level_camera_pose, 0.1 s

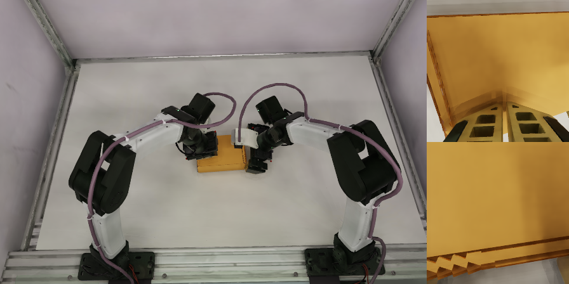R 85 922 473, -47 87 11, 5 -9 99, 93. L -33 890 450, 34 94 8, 94 -34 6, 0. Camera 943, -2 87 48, 100 3 0
R521730368453587511505491599093 L492722363534594508594466506000

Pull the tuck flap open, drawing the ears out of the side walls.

R520729364450586510504490599093 L493723361535594504594465505000
